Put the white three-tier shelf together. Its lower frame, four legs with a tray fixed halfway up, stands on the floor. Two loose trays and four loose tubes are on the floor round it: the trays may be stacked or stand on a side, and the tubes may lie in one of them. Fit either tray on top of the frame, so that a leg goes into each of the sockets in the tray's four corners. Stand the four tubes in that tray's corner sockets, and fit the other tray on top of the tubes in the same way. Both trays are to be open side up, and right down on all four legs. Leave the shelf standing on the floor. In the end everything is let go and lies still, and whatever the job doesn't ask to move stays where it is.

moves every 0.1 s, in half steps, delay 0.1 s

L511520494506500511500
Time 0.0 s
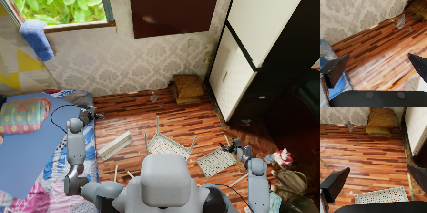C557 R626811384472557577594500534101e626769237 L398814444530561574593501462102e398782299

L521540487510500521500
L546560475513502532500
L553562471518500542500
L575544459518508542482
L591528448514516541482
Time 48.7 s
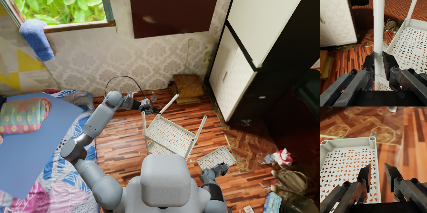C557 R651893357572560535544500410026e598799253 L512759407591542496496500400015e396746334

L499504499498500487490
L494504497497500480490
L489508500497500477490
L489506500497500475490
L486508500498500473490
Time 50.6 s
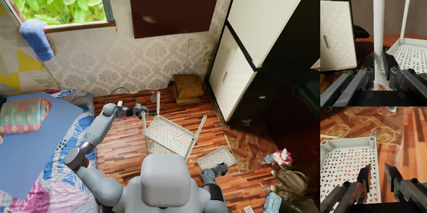C557 R651893357572560535544500410026e598799253 L507761407600501495495499400015e397760327

L501504499500500500508
L501504499
L501504499500500500514
L501504499
L500502500500500500508
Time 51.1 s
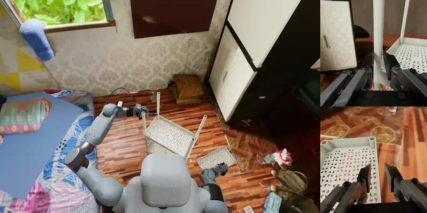C557 R651893357572560535544500410026e598799253 L507762407600501495495499400021e397760327

L501500501
L479496502
L456492502e481478491
L463446506500496506500e473458494
L485406505500496514500
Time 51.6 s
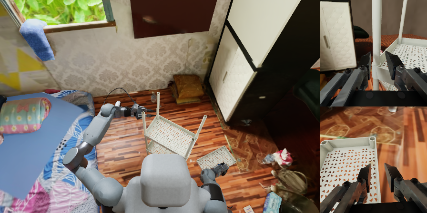C557 R651893357572560535544500410026e598799253 L502761407600502496496498400026e395758327

L501366496505500513500
L501358496505498513500
L496366499505498513500
L493370496506498508500
L497400497504498507500
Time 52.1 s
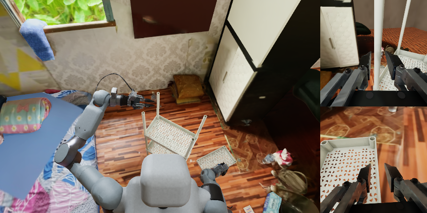C557 R651893357572560535544500410026e598799253 L501731407599514498498498400026e391744329

L503424497503498506500
L503462500
L503484500
hold
hold
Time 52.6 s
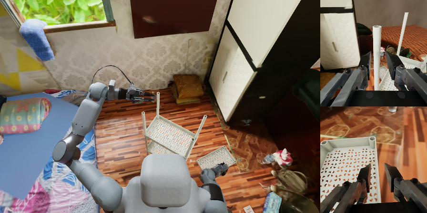C557 R651893357572560535544500410026e597800254 L501718407599517499499500400026e392738332

hold
R504520501 L510502501
R507542501 L520504502
R507554501e451526522 L525506499
R507558501e440530525 L527506498
R507546496 L520506497
R513526495 L514506497e499486501
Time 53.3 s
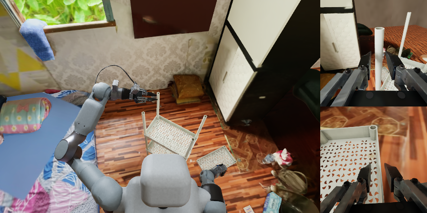C557 R652903358571560535544500410026e590804258 L506718408599517500500500400026e393739333

R507510501 L504504498e496486499
Re486504500
R500500503500498500473e482506499 L499498499501500501473
R499500501500500500473 L501498499501500501473
R503500500500500500484 L501498499500500500483
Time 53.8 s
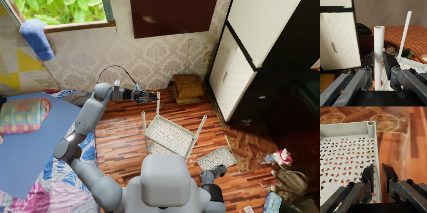C557 R653906358571560535544500410010e587805260 L507719407599517499499500400016e393737333

L500500500500500500486
L500500500500500500486
L500500500500500500486
hold
R497470500500496500498
R494442500500492500498
R492400500504478498498
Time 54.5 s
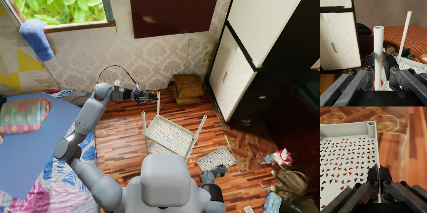C557 R653903357570561536546499411003e589803256 L507719407599517499499500400014e393737333

R484370502508466500498e534446386
R479358496508456500498e542426375
R476354496508452500498
R480352495508450500498
R476354493508450500498
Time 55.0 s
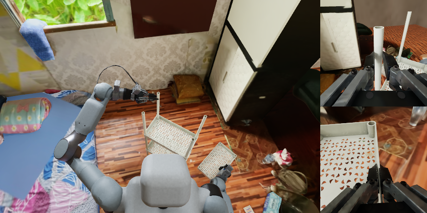C557 R648873355553560561574503433003e600786230 L507719407599517499499500400014e393737333

R476356491507452498498
R476358491507452498498e551368438
R477358492507454501498e540370450
R480358489507456501498
R480358492507458498498
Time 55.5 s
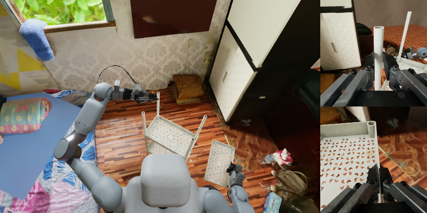C557 R641838353520556581595509470003e615754214 L507719407599517499499500400014e393737333

R481362491506460500498
R480362492506462500498
R481362493507462498498e505410489
R480362495507464501498e504420496
R482364496506468500498
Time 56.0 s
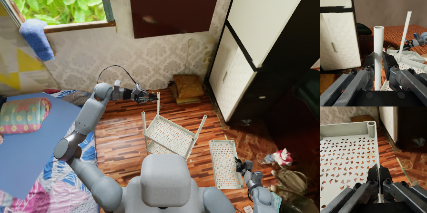C557 R635803351488551585599512507003e617729208 L507719407599517499499500400014e393737333

R482364499506470500498
R479364499507472501498
R479366502508474500498e507456507
R475366503508474500498e512454511
R470370505507476501498
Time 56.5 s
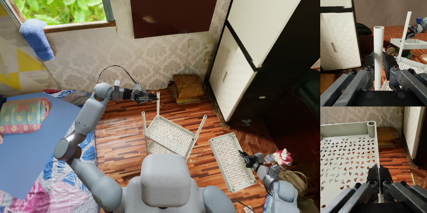C557 R628769350464545582593514534003e618718208 L507719407599517499499500400014e393737333

R468370508507478501498
R463370512507478501498
R459370514509480503498
R454372517510482501498e520462525
R449376518508482500498e520450528
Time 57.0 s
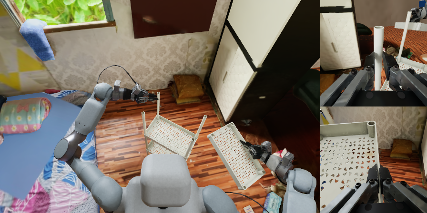C557 R617735353447538575584514552003e623713213 L507719407599517499499500400014e393737333

R441384524506482500498
R437386528509484503498
R426390531510486501498e519456535
R423396534510488501498e514440538
R415410540507486498498
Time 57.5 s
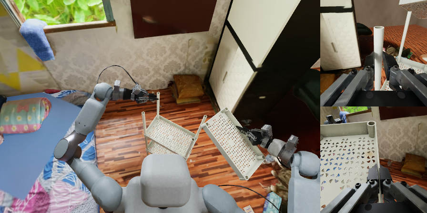C557 R601705359436531570576512564003e629704222 L507719407599517499499500400014e393737333

R405418545508486500498
R398424549510486501498e525456560
R392432549508486500498e517442563
R388452553506488497498
R382460554507486498498
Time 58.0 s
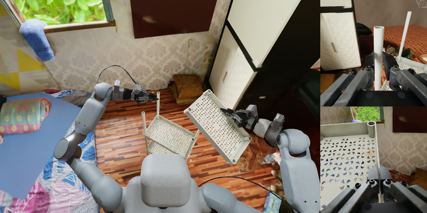C557 R576685372428526564568508573003e635693238 L507719407599517499499500400014e393737333

R378472555508484500498e518454594
R377482557508482500498e499430593
R382502556506484497498
R388512556506484500498
R416520544504486498498
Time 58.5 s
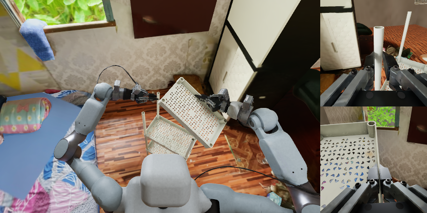C557 R546680386420521555557502582003e638682260 L507719407599517499499500400014e393737333

R440528534501488499498
R471514519501494501498
R492506506e503504514
hold
hold
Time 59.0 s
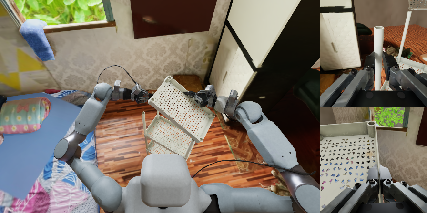C557 R536683392416520550552500586003e636675272 L507719407599517499499500400014e393737333

hold
hold
R493506502
R490516504
R486514506
R485506507
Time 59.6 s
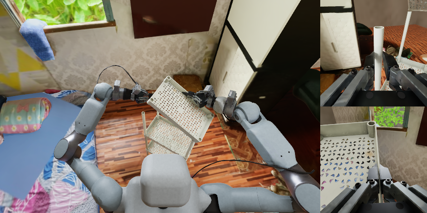C557 R534685393416520551552500586003e636674273 L507719407599517499499500400014e393737333

R490500504
hold
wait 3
R499496501
R496496504
R494498506
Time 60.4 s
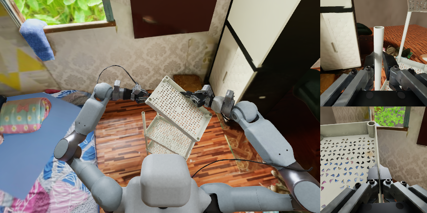C557 R532685393416520550552500586003e635673274 L507719407599517499499500400014e393737333

R494500506
R494502503
hold
hold
R497502500
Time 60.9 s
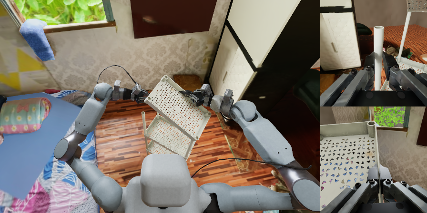C557 R531685394416520551552500586003e634672275 L507719407599517499499500400014e393737333

hold
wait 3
R499506501498500496498
R496512502496500493498
R494514503494500492498
R494512503496498493498
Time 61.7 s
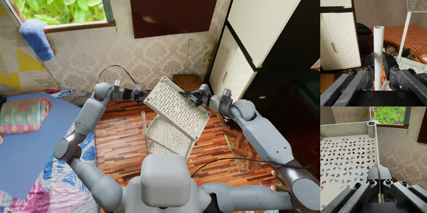C557 R531687395417524550552500586003e633670276 L507719407599517499499500400014e393737333

R496512504496498493498
R499510504497500494498
R497508503497500494498
R497512503496500493498
R497514503496500493498
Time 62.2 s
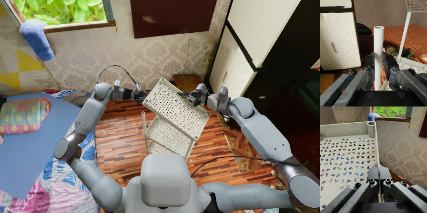C557 R529690395418531549551500586003e630667277 L507719407599517499499500400014e393737333

R496512504496500493498
R494514503496500493498
R496510502497500494498
R499512501496500493498
R499512504496500493498
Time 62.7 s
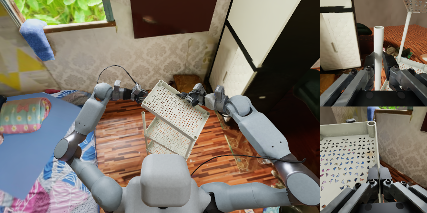C557 R528694396420537548551500586003e627663278 L507719407599517499499500400014e393737333

R499514504496500493498
R499514501496500493498
R499514501496500493498
R499510501497500494498
R500512503497500494498
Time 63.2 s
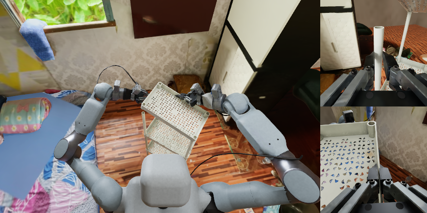C557 R528697396423544546552501586003e624660280 L507719407599517499499500400014e393737333

R499512501497500494498
R499514501496500493498
R500514500496500493498
R501512501497500494498
R501512501496500496498
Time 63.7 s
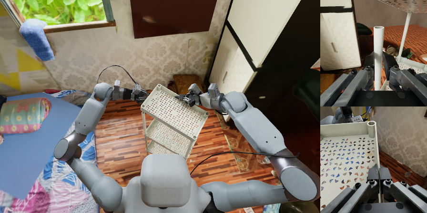C557 R527701397426550545552500586003e621658281 L507719407599517499499500400014e393737333

R501514501494500497498
R499514501494498497498
R500514500494498497498
R501514501494500497498
R501514501494500497498e479482505
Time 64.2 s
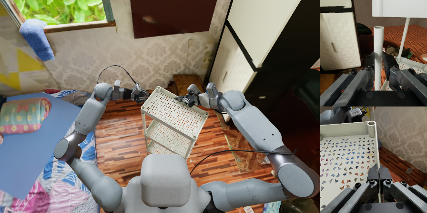C557 R527704397427553542551503586003e620656283 L507719407599517499499500400014e393737333

R501514501494500497498e475480503
R503508503
R503502503
hold
hold
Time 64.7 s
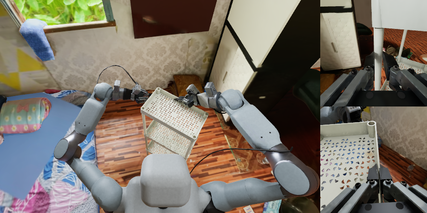C557 R527706397427556540551505586003e616654283 L507719407599517499499500400014e393737333

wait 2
R506500500
R508504500
R506506500
R501506499
R499508499e489492497
R499510499499500499498e487490499
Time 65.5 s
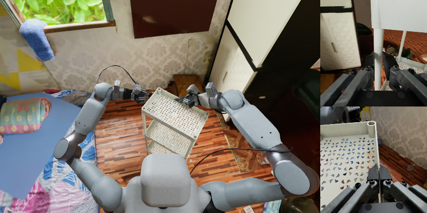C557 R528707397427555540551505586003e617654284 L507719407599517499499500400014e393737333

R499508499
R500506500
R501506501
R503506500
R504506498
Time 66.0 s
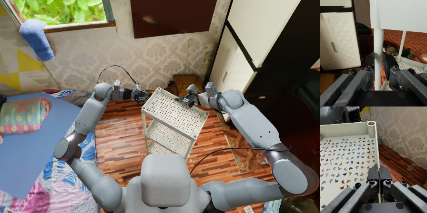C557 R528707397427556540551505586003e615653284 L507719407598517499499500400014e393737333

R504506498
R504506496
R503506494
R498506496e490492496
R497506497e489492497
R499506499
R500504503
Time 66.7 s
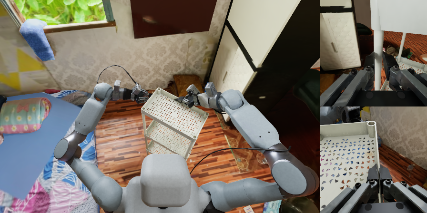C557 R527707397428556540551505586003e614652283 L507719407599517499499500400014e393737333

R502508504
R503506503
R503504500
R503504497
R503504497
R503504497
R503504500
R503504500
R500500500
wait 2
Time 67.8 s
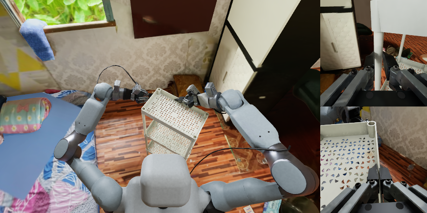C557 R528708397428556540551505586003e614652283 L507719407599517499499500400014e393737333

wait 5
L500502500500500500514
L500502500500500500512
L496500499500500500511
L493500499
L475496501
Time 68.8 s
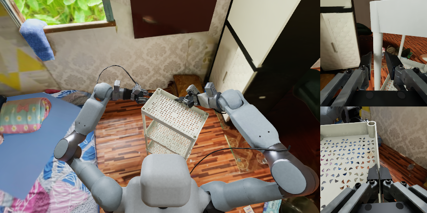C557 R528708397428556540551505586003e614652283 L507719407598517499499500400026e391737332

L460494501
L440490476500496500500
L432488444500492500500e439484417
L422496420500492500500e430484388
L422510408500494500500
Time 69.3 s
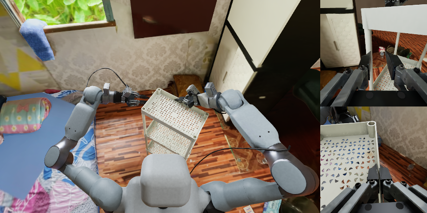C557 R528708397428556540551505586003e614652283 L493717400599517503503500400026e384735321

L438512402500494500500
L457508398499494501500
L484504413499496501500
L501504435501496501500
L508506463
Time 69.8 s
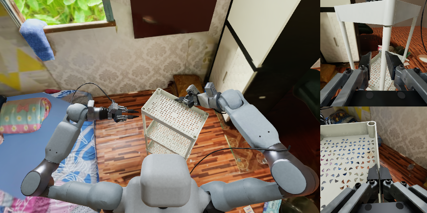C557 R528708397428556540551505586003e614652283 L481718378598516509509499400026e372729293

L505504486
hold
hold
hold
L510500501
R499498501 L518502504
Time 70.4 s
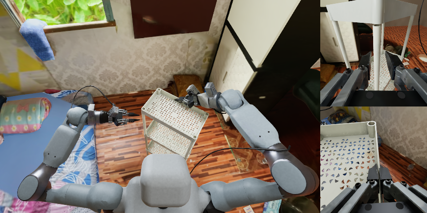C557 R528708397428556540551505586003e614652283 L482718375598517509509500400026e372728289

R499498501500500497498 L527504504
R499498501 L528504502
R497496500 L520504500
R499498499500500497498 L513504498
R499498499 L506502500
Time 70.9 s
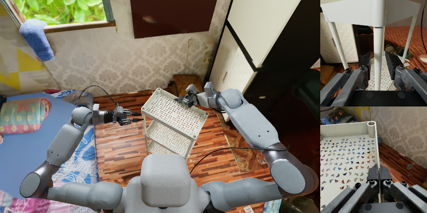C557 R527708397429558540551504586003e613651283 L487719376598517509509500400026e372729292

hold
L501502501499500501474
L503502500499500501474
L501500501500500500483
Re490494499 L500500500500500500486
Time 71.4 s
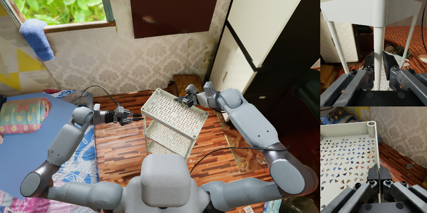C557 R527707397429558540551504586003e612651283 L488719376598517509509499400015e372729292

Re490494499 L500500500500500500486
L500500500500500500486
hold
hold
R504500504
R507502504
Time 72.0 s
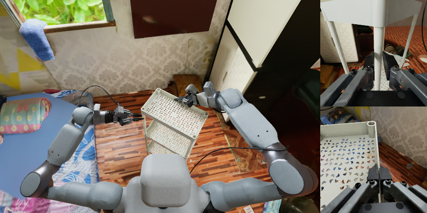C557 R527707397429558540551504586003e611650283 L488719376598517509509499400015e372729292

R504508501
R500510497
R497512497
R497512497
R497514500
